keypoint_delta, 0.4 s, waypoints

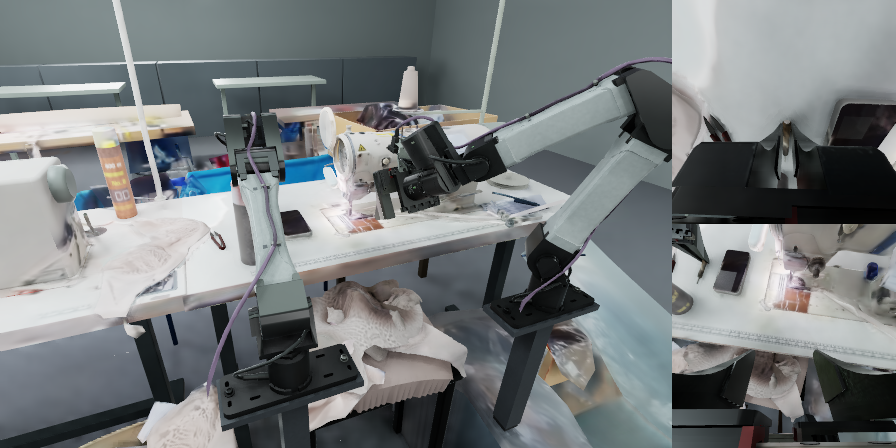R 132 355 764, -42 49 77, 87 -2 49, 86. L -224 463 910, -12 94 31, 92 -1 38, 11. Camera 480, 0 46 89, 100 0 0

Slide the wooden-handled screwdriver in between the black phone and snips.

R500501500496498497503498502 L500488499518499509482499494
